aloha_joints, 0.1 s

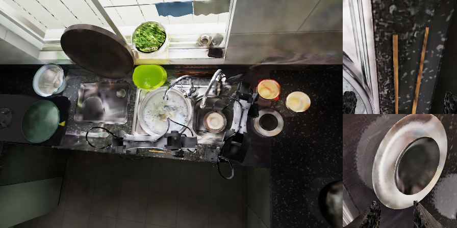R joints -12 90 59 -60 37 -1, 232 -463 97, -13 -59 -80, -15 -78 60, 31. L joints -84 117 101 -77 3 4, 31 -68 96, -6 4 -100, -100 -2 6, 79. Camera -6 -211 1155, 20 19 -96, 9 -98 -17
[-1.467, 2.042, 1.759, -1.335, 0.059, 0.078, 0.84, -0.209, 1.563, 1.037, -1.043, 0.648, -0.022, 0.33]

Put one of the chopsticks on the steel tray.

[-1.483, 2.066, 1.691, -1.275, 0.007, 0.042, 0.83, -0.209, 1.563, 1.037, -1.043, 0.648, -0.022, 0.32]
